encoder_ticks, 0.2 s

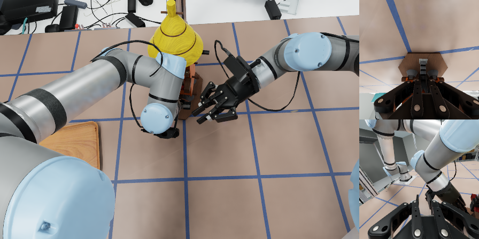R joints 86 -69 99 -68 -36 -141, 447 -50 212, -43 84 -34, 90 40 -16, 27. L joints -112 -128 -84 -200 -99 -10, 591 26 57, 62 -11 -78, 18 98 0, 16. Camera 166 -19 798, 42 4 -91, -3 -100 -5
3029,1266,3179,1274,1636,444,27,769,595,1096,-233,924,1938,16

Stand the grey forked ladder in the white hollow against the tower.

3029,1266,3179,1274,1636,444,27,769,594,1096,-233,924,1939,3
